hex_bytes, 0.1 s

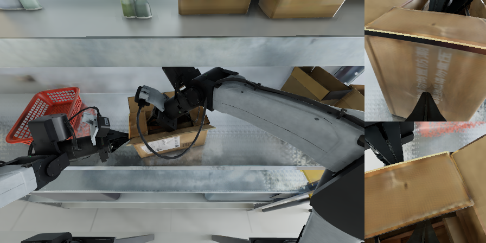R -104 343 266, -76 65 1, 3 1 100, 0. L -178 382 241, 85 27 44, 47 -2 -88, 0. Camera 465, -1 78 62, 100 1 0

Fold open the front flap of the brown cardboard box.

85D7F97DF8118A0808FFF800800800800800800FFF
